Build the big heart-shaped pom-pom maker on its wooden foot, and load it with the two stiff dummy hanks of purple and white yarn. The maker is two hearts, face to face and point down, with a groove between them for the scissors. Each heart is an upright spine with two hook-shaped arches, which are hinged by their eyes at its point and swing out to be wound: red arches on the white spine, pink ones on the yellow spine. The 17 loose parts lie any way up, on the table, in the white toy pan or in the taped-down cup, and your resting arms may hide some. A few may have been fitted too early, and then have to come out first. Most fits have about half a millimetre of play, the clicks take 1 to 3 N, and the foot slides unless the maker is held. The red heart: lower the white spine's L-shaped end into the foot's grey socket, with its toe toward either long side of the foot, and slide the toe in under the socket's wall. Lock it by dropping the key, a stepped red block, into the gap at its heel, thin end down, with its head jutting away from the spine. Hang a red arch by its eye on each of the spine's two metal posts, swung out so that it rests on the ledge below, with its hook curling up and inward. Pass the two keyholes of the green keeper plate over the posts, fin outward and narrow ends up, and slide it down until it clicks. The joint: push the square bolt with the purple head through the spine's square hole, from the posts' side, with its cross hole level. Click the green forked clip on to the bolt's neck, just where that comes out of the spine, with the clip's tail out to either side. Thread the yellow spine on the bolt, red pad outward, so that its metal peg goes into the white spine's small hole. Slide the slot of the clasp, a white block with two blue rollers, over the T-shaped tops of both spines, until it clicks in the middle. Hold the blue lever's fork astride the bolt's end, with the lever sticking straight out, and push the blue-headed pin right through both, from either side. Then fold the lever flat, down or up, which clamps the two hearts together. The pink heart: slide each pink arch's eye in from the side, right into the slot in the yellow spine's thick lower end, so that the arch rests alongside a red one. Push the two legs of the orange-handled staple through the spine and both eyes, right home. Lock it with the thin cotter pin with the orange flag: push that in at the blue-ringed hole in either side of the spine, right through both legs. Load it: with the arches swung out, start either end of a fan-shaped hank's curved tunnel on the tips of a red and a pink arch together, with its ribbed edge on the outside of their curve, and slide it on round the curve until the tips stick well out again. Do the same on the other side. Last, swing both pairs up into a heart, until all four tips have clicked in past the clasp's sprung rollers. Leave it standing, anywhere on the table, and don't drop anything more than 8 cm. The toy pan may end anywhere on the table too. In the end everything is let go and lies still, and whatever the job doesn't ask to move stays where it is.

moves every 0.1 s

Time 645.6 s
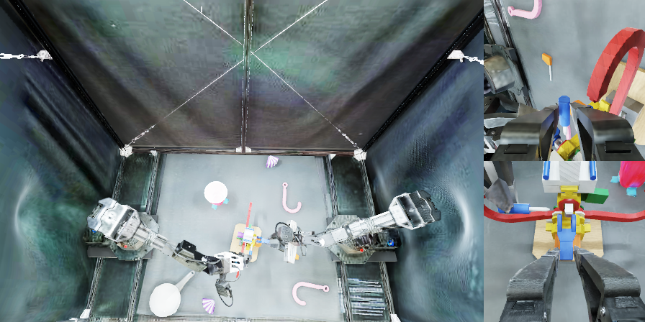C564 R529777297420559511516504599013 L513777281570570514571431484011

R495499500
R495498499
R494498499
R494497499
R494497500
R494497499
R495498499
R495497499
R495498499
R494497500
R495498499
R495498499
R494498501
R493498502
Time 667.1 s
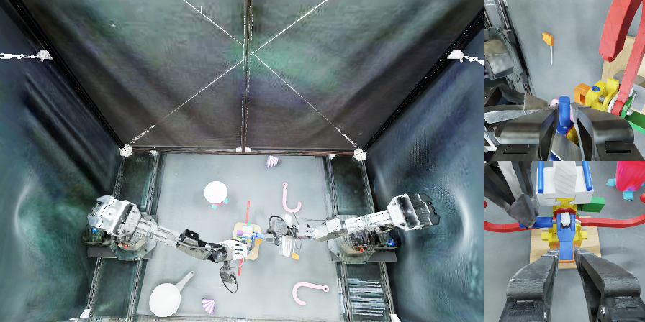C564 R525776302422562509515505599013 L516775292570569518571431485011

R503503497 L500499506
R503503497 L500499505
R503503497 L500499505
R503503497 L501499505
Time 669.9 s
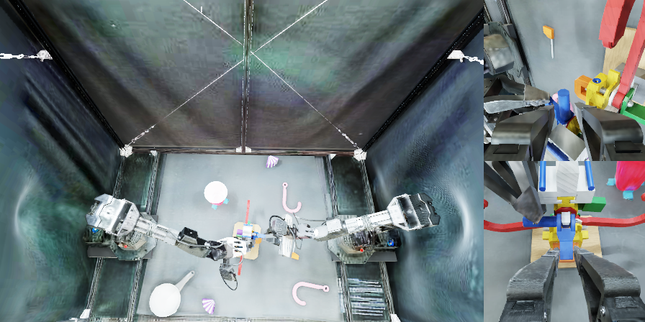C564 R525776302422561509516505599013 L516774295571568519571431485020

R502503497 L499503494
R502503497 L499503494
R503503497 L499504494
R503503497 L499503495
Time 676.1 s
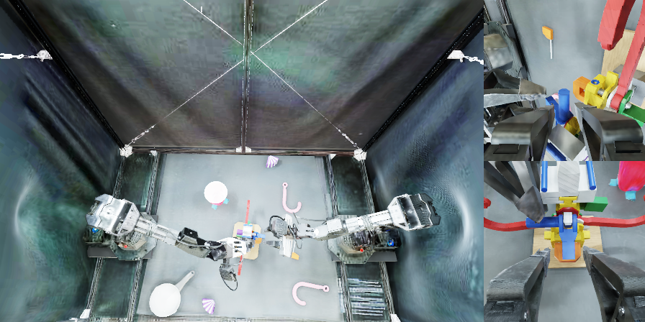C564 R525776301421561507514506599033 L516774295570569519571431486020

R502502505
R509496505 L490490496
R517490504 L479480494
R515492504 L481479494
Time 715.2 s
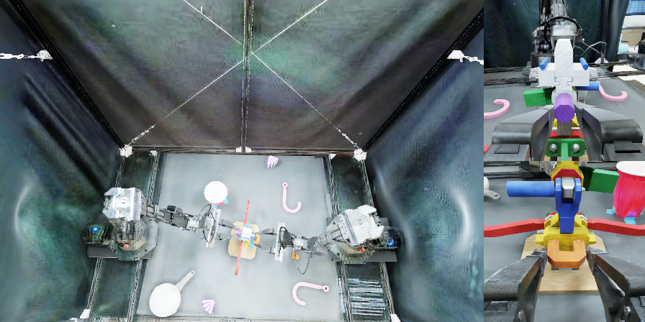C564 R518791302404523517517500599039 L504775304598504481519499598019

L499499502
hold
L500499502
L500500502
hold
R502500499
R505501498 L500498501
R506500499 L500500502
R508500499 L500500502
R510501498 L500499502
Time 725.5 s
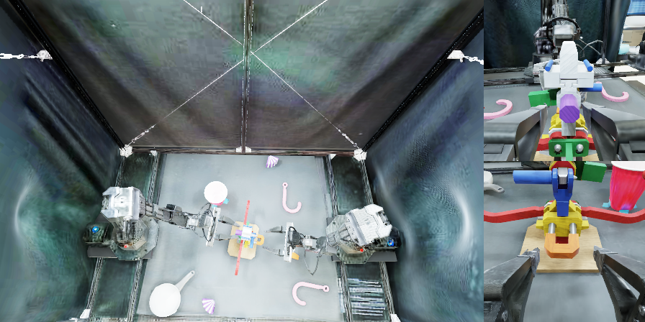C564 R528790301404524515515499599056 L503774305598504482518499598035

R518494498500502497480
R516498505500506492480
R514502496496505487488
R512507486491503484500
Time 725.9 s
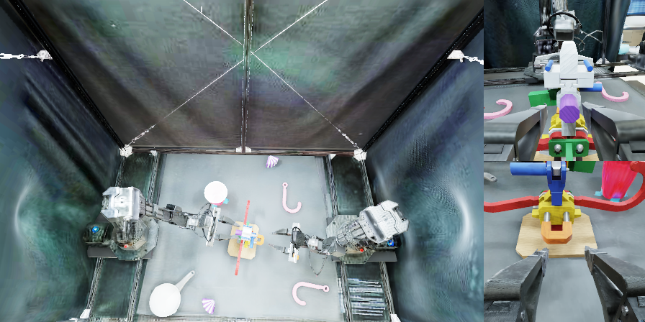C564 R534790301409535520520498598037 L503774305598504482518499598035

R509506473486498484500
R506504463484494486500
R505500458483492489500
R504497455483490490500
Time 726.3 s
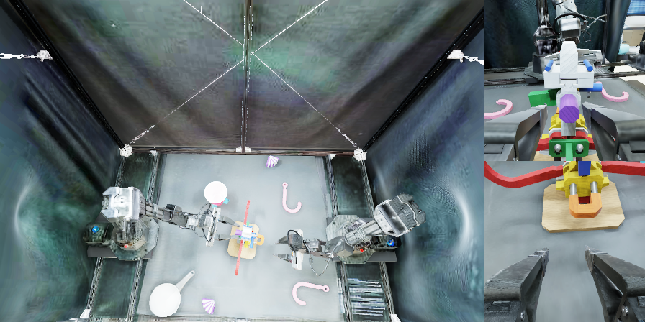C564 R537793290416554506515513598037 L503774305598504482518499598035

R501496467489493494500
R503495467489493494500
R506494462488491493500
R504493467490492495500
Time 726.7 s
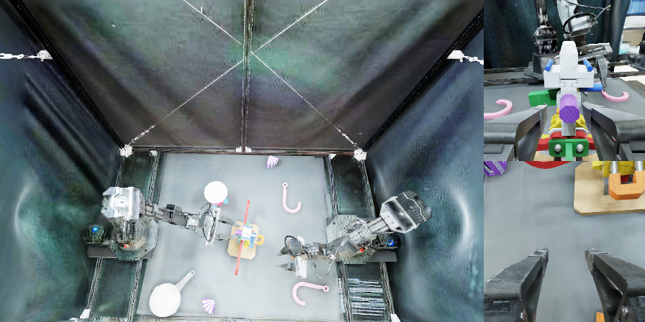C564 R540793279421561491508525597037 L503774305598504482518499598035

R505492466489492495500
R508492462488491493500
R507492467491491494500
R510492466492490493500
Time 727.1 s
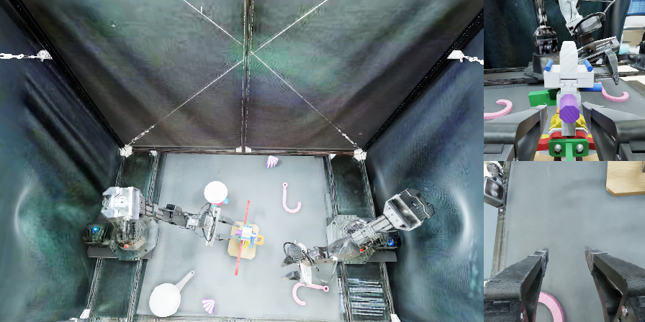C564 R544792270428565478502534594037 L503774305598504482518499598035

R514492463491490491500
R511491468492491493500
R515493469493491490500
R520494469493491487500
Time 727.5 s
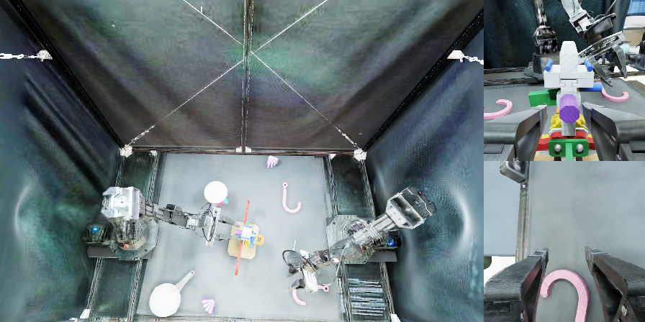C564 R550791258441572463498544590037 L503774305598504482518499598035

R515494475495493490500
R518495477498492489500
R523497478500491486500
R527500482504492483500
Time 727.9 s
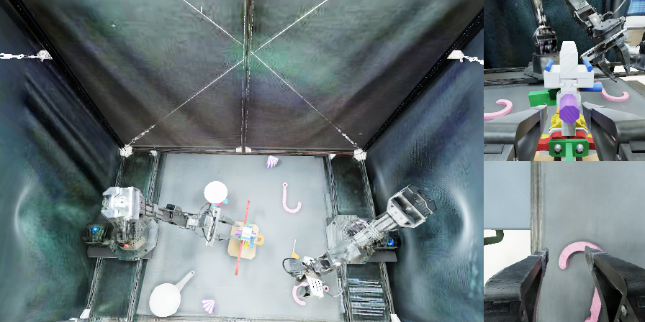C564 R559792251458580457499547588037 L503774305598504482518499598035

R527502488506494482500
R522504496510497483500
R518506502513499484500
R513507507515501486500
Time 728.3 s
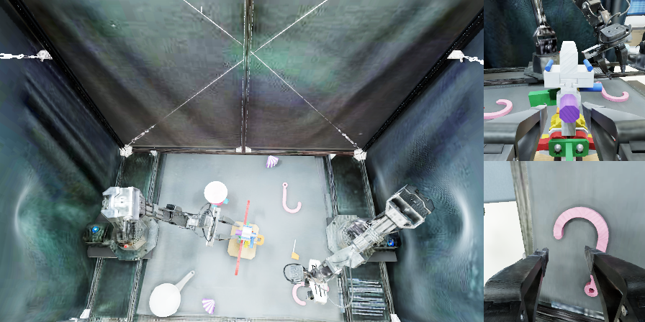C564 R568795251478592467508536593037 L503774305598504482518499598035

R511508510516502488500
R505504506511501493500
R503503505510501494500
R501503505510502494500
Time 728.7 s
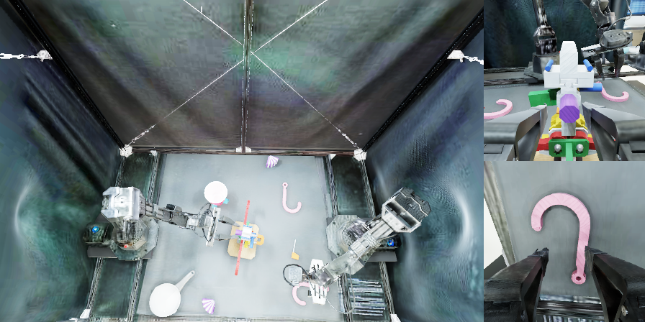C564 R572798255488597481514520597037 L503774305598504482518499598035

R501503505510502494500
R499501502507501496500
R500501500506501496500
R501502500507501495500
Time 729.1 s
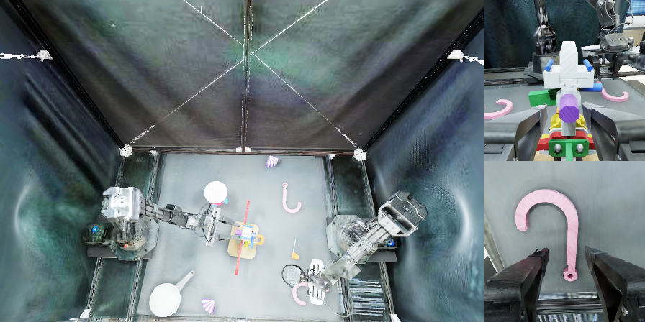C564 R573800257494599491518510598037 L503774305598504482518499598035

R501503500508501495500
R502503500508501495500
R500502499505501496500
R498499498
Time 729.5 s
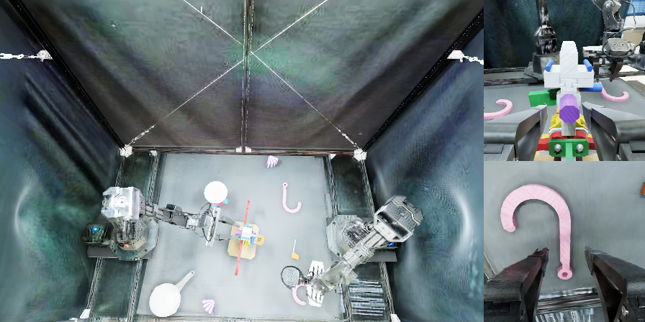C564 R574801259500600499519501598037 L503774305598504482518499598035

R497498497
R497497496
R496498497
R496498496
R496497496
R497498497
R497497497
R497497497
R497498497
R497498497
R497498497
R497498497
R495505497
R494512497
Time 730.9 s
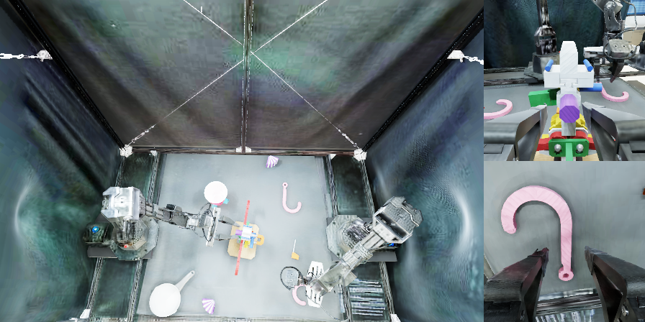C564 R574803258501600500519500598037 L503774305598504482518499598035

R494514498
R497513499
R498512501
R500512502
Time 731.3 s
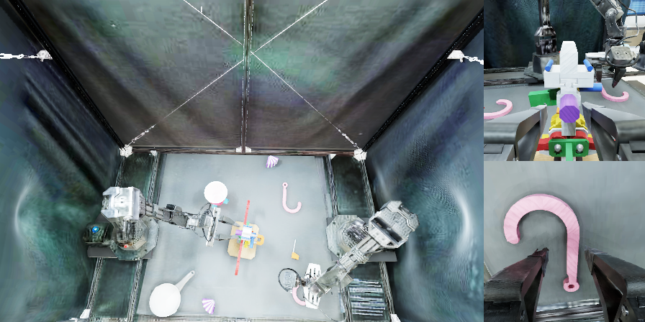C564 R572807257500600499520501598037 L503774305598504482518499598035

R501511503
R502510504
R502510504
R501509503
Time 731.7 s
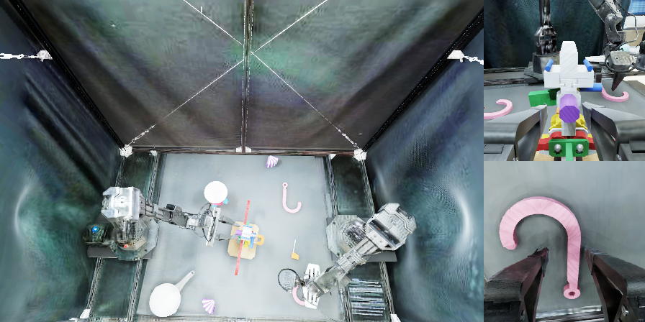C564 R572810257500600499520501598037 L503774305598504482518499598035

R501507503
R501504504
R501502504
R501502504
R501502504
R502502503
R502501503
R502502503
R502502503
R502502503
R502502504
R502501503
R501501503
R501501503
R501501502
R501501502
R501501502
R501501502
R500501503
R501501502
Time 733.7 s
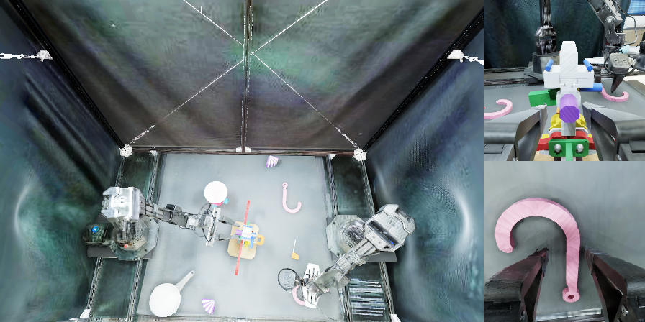C564 R573811257500600499520501598037 L503774305598504482518499598035

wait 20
R501501502
R502502503
R502502503
R501501502
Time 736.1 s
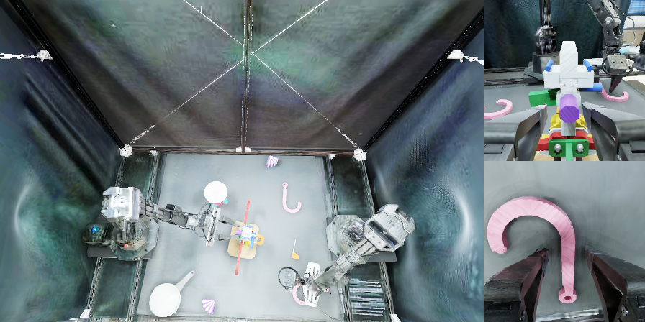C564 R573812258501600500520500598037 L503774305598504482518499598035

hold
hold
R500500500500499501463
R500500500500499501463
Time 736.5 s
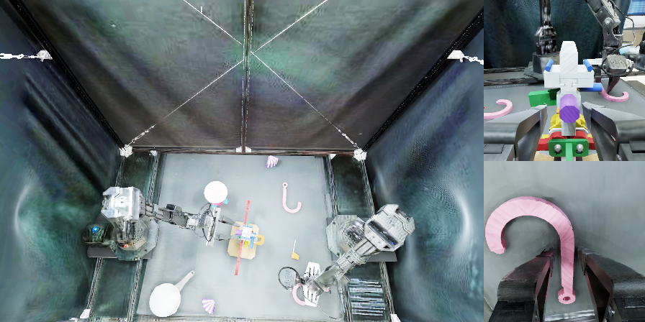C564 R573812258501600500520500598023 L503774305598504482518499598035

R499499500500499501478
R500499499500500500488
R500499500500500500488
R500499499500500500488
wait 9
R500484500
R499468499
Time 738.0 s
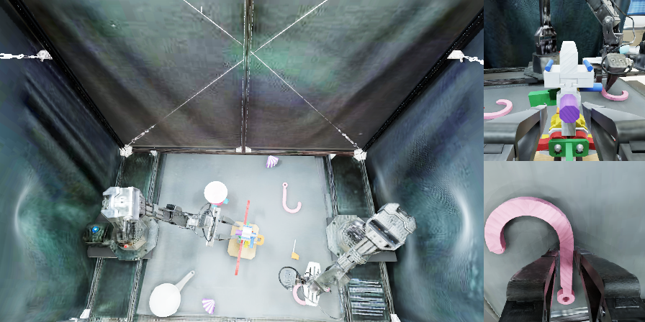C564 R574809259501600501520499598013 L503774305598504482518499598035

R495465497499495501490
R493471496499490501490
R490483496499484501490
R488490495499480501490
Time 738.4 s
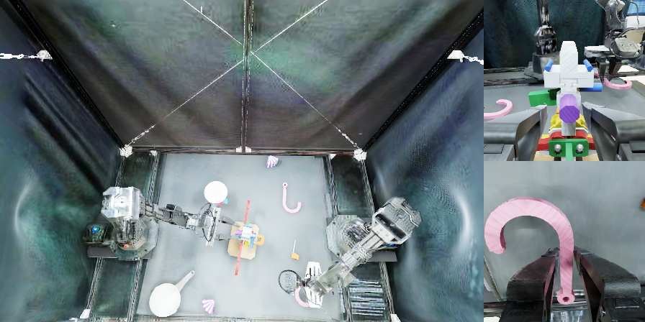C564 R572801258501600501505499600013 L503774305598504482518499598035

R486494495499479501490
R486497496499479501490
R485499497500479501490
R485499496500479501490
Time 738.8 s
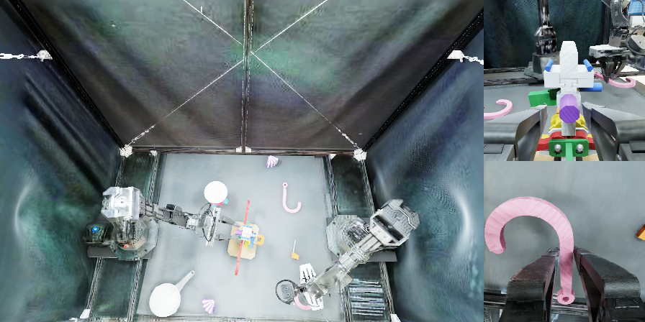C564 R568800256500600500477500597013 L503774305598504482518499598035

R485499497500479500490
R484498497500479500490
R484498497499479500490
R484498496499479500490
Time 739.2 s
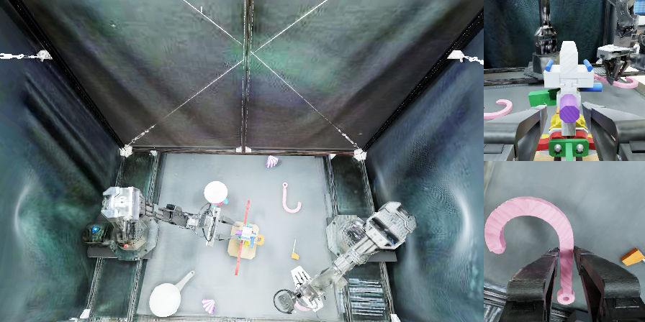C564 R564799256500600501450499587013 L503774305598504482518499598035

R484498497499479501490
R485499497500479501490
R484499496500479501490
R484498497500478500490
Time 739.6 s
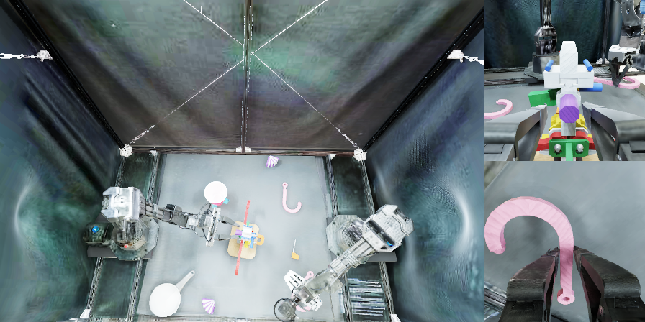C564 R560799254500600501428499569013 L503774305598504482518499598035

R484498498499479500490
R483498498499479500490
R483498498499480501490
R484499497499479501490
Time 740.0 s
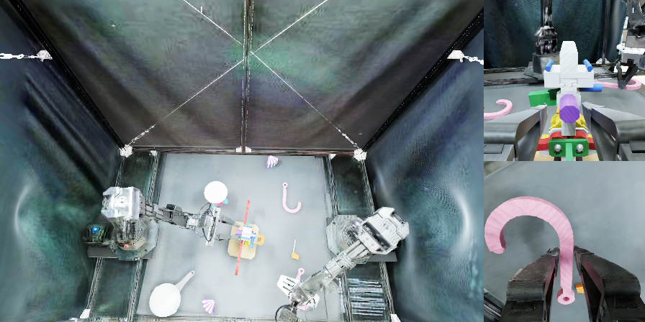C564 R556799254500600501411499546013 L503774305598504482518499598035

R484499497499479500490
R484499497500479500490
R484498497500480500490
R484499498499479500490
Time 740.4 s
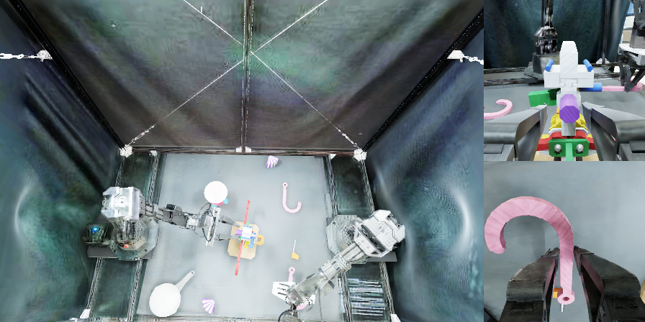C564 R551799253500600501402500519013 L503774305598504482518499598035

R483499498499479501490
R483499498499479501490
R483498497499479501490
R484499498499479500490
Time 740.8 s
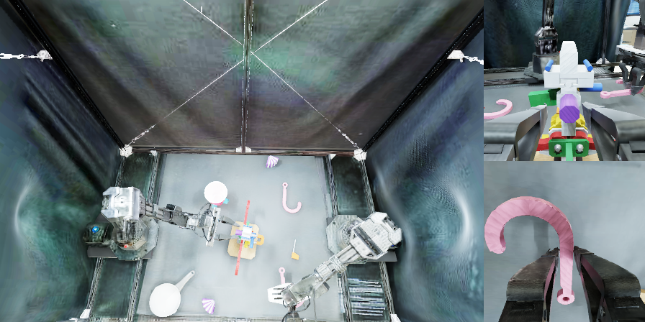C564 R547799252499600501400499491013 L503774305598504482518499598035

R484499499499479500490
R484498499499480500490
R484498498499480500490
R484498498499479501490
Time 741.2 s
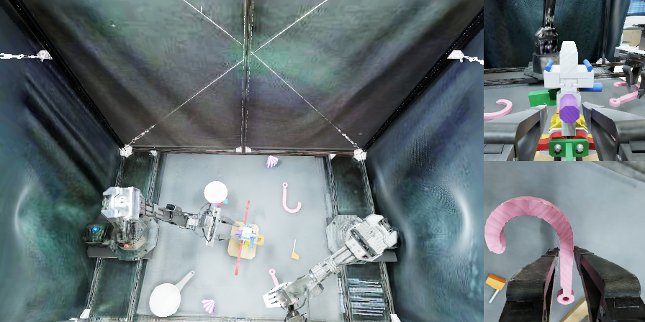C564 R542799252499600501407500464013 L503774305598504482518499598035

R485499498499479501490
R485499499500479500490
R484499499500479500490
R484499499499479500490
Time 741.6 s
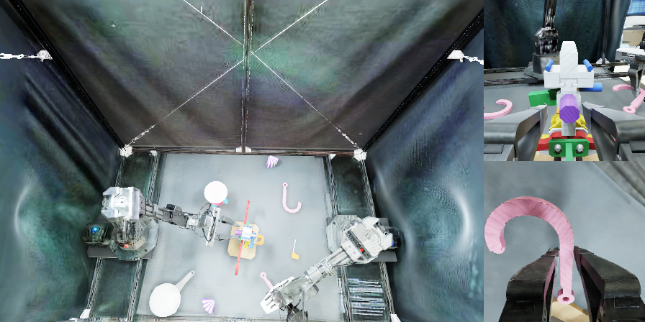C564 R538799251499600501421500439013 L503774305598504482518499598035

R485499500499479500490
R485499499499479500490
R485499499499480500490
R485499498499479501490
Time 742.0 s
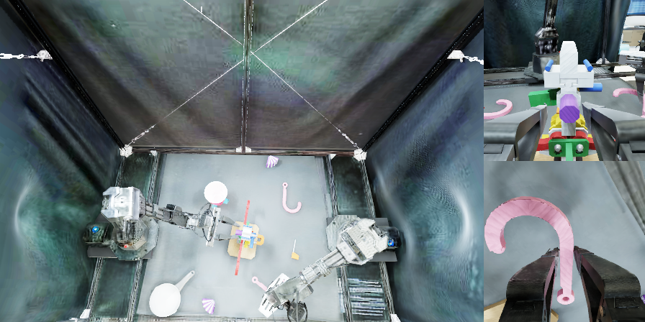C564 R533800251499600501441500419013 L503774305598504482518499598035

R489505500499486501490
R492509500499494500490
R494511501500497500490
R496506500
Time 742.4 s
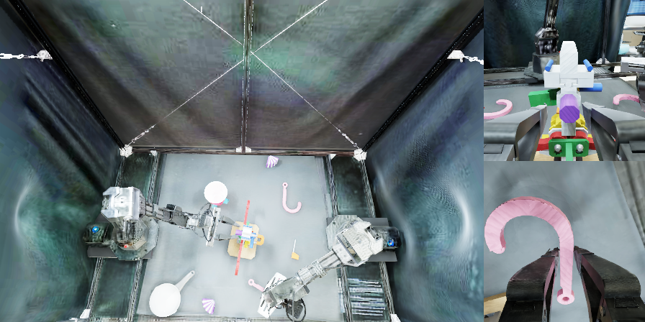C564 R532803251500600501449501414014 L503774305598504482518499598035

R496504500
R497504499
R497506500
R498506501
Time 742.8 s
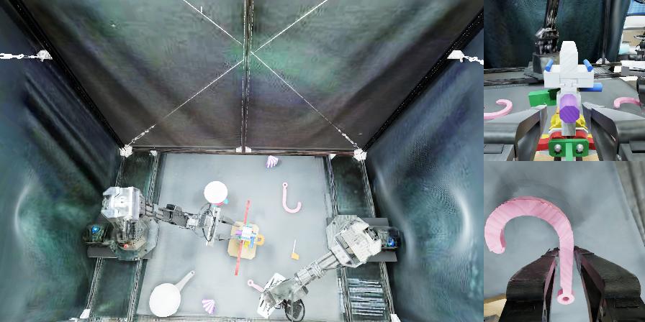C564 R531805250499600500450500414014 L503774305598504482518499598035

R499507501
R499507502
R501505502
R501503502
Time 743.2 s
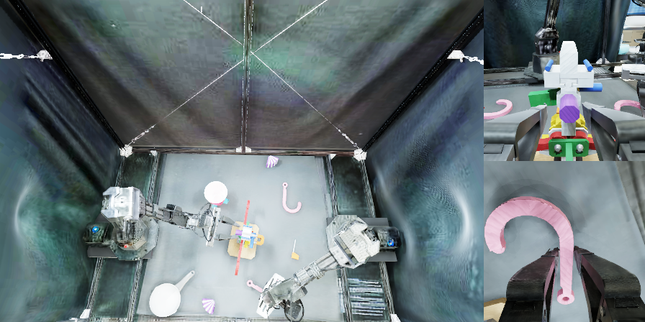C564 R531807250499600500450500414014 L503774305598504482518499598035

R502502503
R501501502
R501500502
R501500502
hold
R500500503
R501500502
R501500502
R501500502
R501500502
R501500502
R501500502
R499499502
hold
